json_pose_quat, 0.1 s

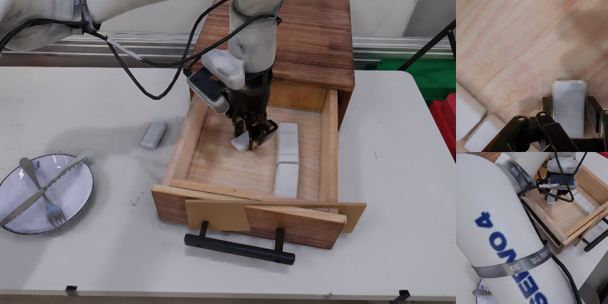R 587 -34 46, 4 1 -100, 42 91 3, 43. Camera 111 -216 607, 58 27 -77, 43 -90 0
{"arm": {"position": [0.587, -0.034, 0.046], "rotation": [0.020, 0.217, 0.976, 0.011], "gripper": 0.043}}

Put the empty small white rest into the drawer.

{"arm": {"position": [0.587, -0.032, 0.078], "rotation": [0.020, 0.216, 0.976, 0.011], "gripper": 0.049}}
